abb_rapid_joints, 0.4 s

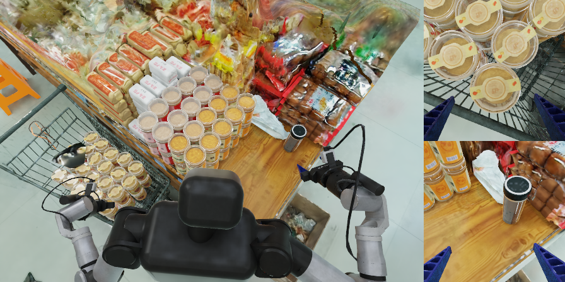R joints 39 -67 -57 -123 -107 57 -114, 342 -411 239, 74 32 -59, 39 -92 -1, 103. L joints 24 26 40 -108 49 76 115, 174 524 -68, 38 6 -92, 14 -99 -1, 103. Camera -96 -38 1200, 46 3 -89, 8 -100 0
T_ROB_R: MoveAbsJ [38.8,-66.5,-57.0,-122.9,-106.6,56.5,-114.1], vmax, fine, tool0;
T_ROB_R: g_MoveTo 103.4;
T_ROB_L: MoveAbsJ [24.2,25.8,40.3,-107.9,49.4,76.4,114.7], vmax, fine, tool0;
T_ROB_L: g_MoveTo 103.4;

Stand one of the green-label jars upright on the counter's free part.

T_ROB_L: MoveAbsJ [22.4,24.8,39.2,-106.9,46.8,77.5,114.0], vmax, fine, tool0;
